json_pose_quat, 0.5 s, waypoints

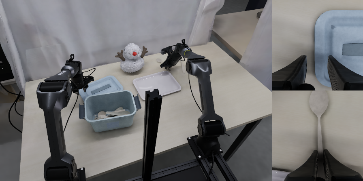R 583 -372 14, 41 10 -91, 27 -96 1, 8. L 465 206 70, 24 4 -97, 26 -97 2, 34. Camera -323 118 838, 66 -20 -72, -29 -96 0
{"right": {"position": [0.583, -0.372, 0.014], "rotation": [0.024, -0.967, -0.132, -0.217], "gripper": 0.008}, "left": {"position": [0.465, 0.206, 0.070], "rotation": [0.004, -0.984, -0.130, -0.121], "gripper": 0.034}}

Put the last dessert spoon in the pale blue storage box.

{"right": {"position": [0.541, -0.353, 0.072], "rotation": [0.042, -0.953, -0.203, -0.221], "gripper": 0.000}, "left": {"gripper": 0.035}}
